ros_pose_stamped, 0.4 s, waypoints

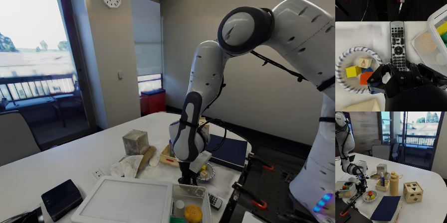R 397 77 22, -31 1 -95, 4 100 0, 50. Camera 163 539 625, 60 -72 -36, -77 -63 -2
pose: {position: {x: 0.3971, y: 0.0769, z: 0.0220}, orientation: {x: -0.019, y: -0.987, z: -0.002, w: 0.158}}
gripper: {position: 0.0496}

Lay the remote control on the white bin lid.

pose: {position: {x: 0.3937, y: 0.0747, z: 0.0253}, orientation: {x: 0.009, y: -0.986, z: 0.004, w: 0.164}}
gripper: {position: 0.0089}
